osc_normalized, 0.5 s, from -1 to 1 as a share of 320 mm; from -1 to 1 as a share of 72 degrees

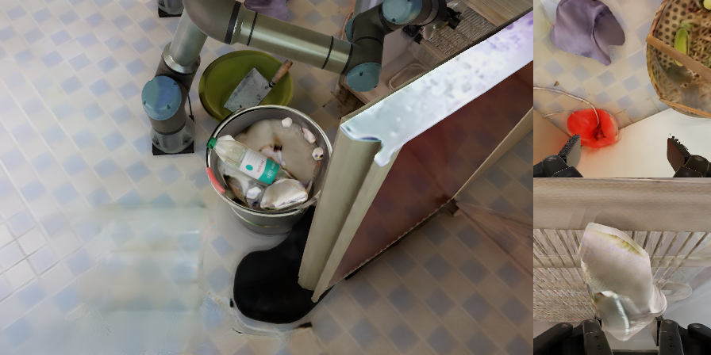R 821 -218 413, 69 48 -54, -57 82 0, 46. L 377 366 443, 50 -1 -87, -1 100 -2, 87. Camera 248 -1149 1339, 3 44 -90, 100 -7 0

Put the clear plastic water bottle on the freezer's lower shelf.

[-0.002, 0.002, 0.003, 0.002, 0.004, 0.000, -0.48, 0.000, 0.000, 0.000, 0.000, 0.000, 0.000, -0.99]
